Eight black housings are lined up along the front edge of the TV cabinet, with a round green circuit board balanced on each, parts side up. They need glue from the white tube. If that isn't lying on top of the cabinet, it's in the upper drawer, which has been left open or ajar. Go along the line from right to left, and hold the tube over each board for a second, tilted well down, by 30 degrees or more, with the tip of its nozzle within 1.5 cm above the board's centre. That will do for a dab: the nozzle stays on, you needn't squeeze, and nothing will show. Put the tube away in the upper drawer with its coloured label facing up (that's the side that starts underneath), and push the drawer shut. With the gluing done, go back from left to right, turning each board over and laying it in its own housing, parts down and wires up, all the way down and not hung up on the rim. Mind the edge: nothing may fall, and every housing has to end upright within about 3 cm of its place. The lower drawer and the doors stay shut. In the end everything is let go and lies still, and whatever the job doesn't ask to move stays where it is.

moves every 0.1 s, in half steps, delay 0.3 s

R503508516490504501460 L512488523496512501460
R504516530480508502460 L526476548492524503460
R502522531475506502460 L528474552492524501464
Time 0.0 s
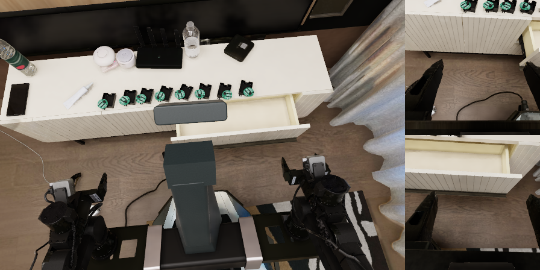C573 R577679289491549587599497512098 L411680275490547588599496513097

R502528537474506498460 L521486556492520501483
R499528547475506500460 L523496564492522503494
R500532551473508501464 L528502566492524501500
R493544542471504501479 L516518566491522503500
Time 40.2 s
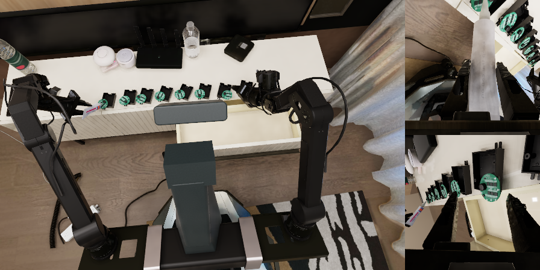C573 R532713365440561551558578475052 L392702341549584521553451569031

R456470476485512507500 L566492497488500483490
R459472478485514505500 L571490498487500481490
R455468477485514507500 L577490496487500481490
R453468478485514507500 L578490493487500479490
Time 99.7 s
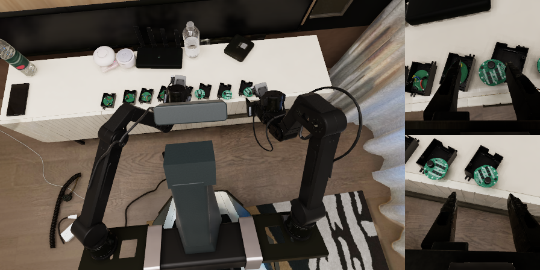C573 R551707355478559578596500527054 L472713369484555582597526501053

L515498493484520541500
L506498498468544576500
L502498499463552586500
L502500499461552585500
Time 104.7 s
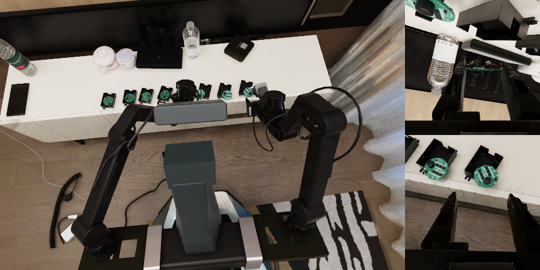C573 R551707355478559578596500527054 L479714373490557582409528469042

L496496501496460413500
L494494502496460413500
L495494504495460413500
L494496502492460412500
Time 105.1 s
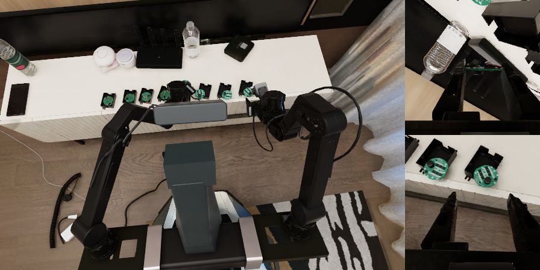C573 R551707355478559578596500527054 L480712374505552585432565465042

L494496502488462413500
L496494501486462414500
L495492504484460413500
L497494503482462413500
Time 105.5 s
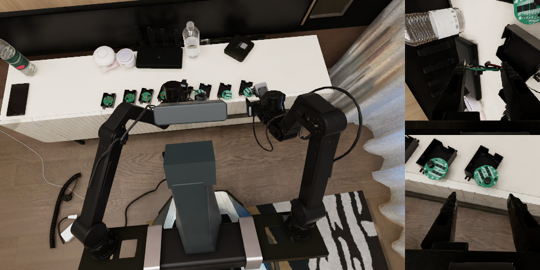C573 R551707355478559578596500527054 L481712374514551585498586449042

L494494502481462416500
L494496502478462415500
L494494502476462415500
L494494502474462416500
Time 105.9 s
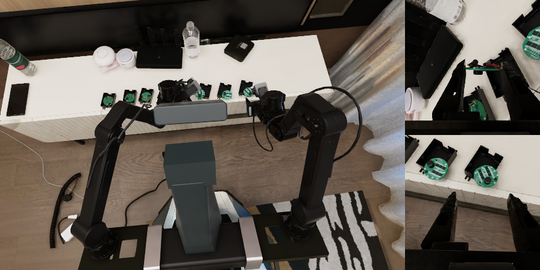C573 R551707355478559578596500527054 L481712374522550584556564447042

L495494504484478453500
L495494504497494491500
L499494503
L499494503
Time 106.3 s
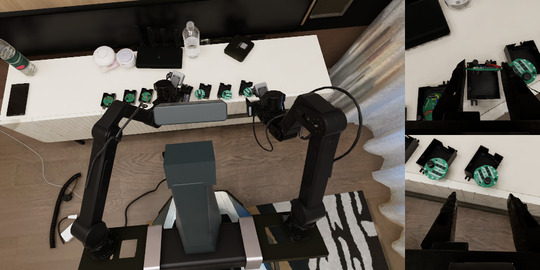C573 R551707355478559578596500527054 L481712374531549581593503463042

L499494503
L499494503
L499494503
L500496500
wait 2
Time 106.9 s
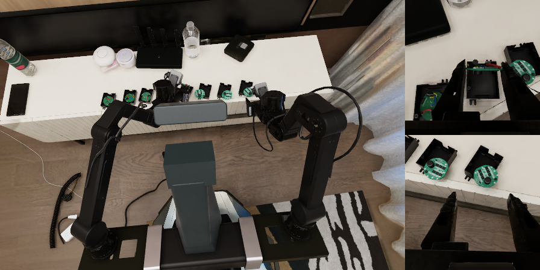C573 R551707355478559578596500527054 L480712374531549581593500464042

hold
L504510507
L509520516
L509532516
L508538510
L505534509
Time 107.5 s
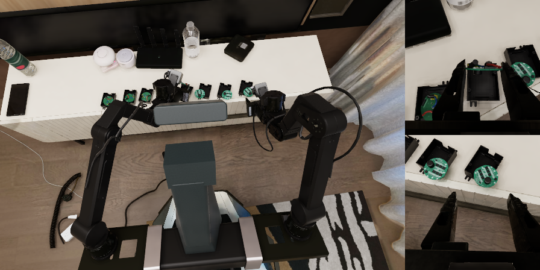C573 R551707355478559578596500527054 L481711376531548582594500465042

L502526506
L501522502
L498524501
L500520500
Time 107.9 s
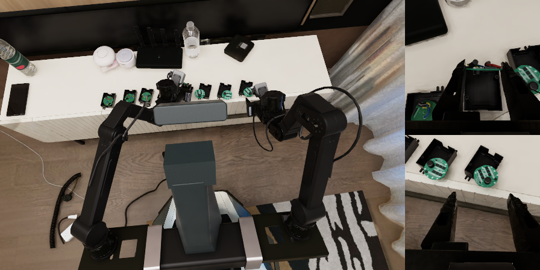C573 R551707355478559578596500527054 L482717378531549582594500465042

L500520500
L500518500
L500514500
L498510501
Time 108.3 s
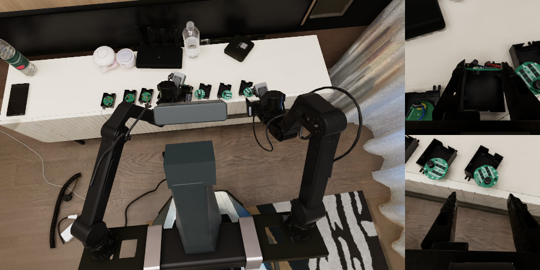C573 R551707355478559578596500527054 L482720378531549582594500465042

L498506501
L498504501501500497514
L500504500501500497508
L499506498
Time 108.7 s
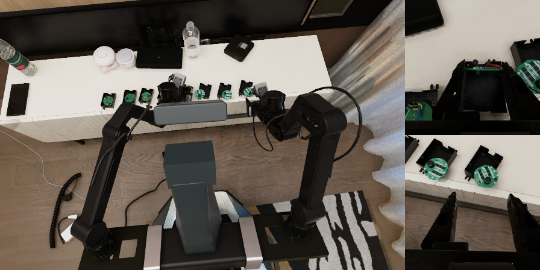C573 R551707355478559578596500527054 L482722378531549582594500465042

L499508498
L499504498
hold
hold
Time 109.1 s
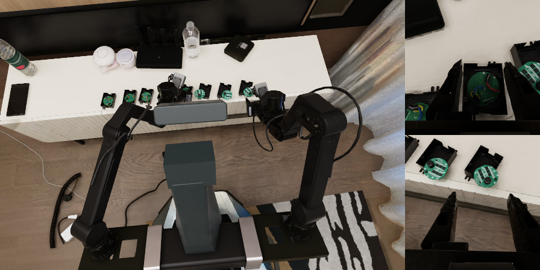C573 R551707355478559578596500527054 L482721378531548582594500465050

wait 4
R478502505499500504500 L500482500
R459504509499502509500 L498462501
R433506514497502511500 L479452488498494501500
R420512514496500512500 L461452477498488501500
R425512510496498512500 L461468471498490501500
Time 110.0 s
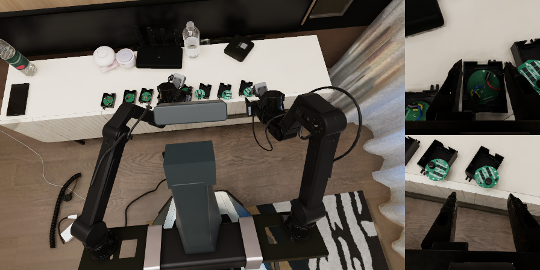C573 R549707356478558578596501526054 L482721378531548582593500464050

R427512509496500512500 L455480464496488501500
R426512512496502512500 L444484459496484501500
R418512512496500514500 L437482456496484501500
R443510506496498508500 L457486472498490501500
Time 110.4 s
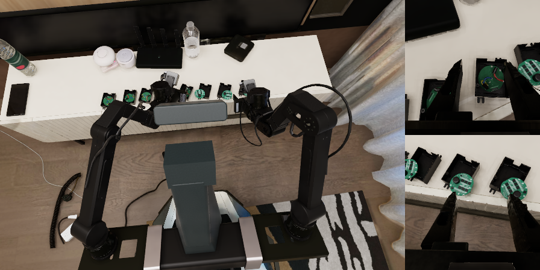C573 R537707359475558578597510524054 L475713374526549583596499470050

R445512506496498508500 L457488472496488501500
R436510511497502509500 L448488464496484501500
R420510514497502511500 L436482458496484501500
R441512505496498508500 L458484474498490501500
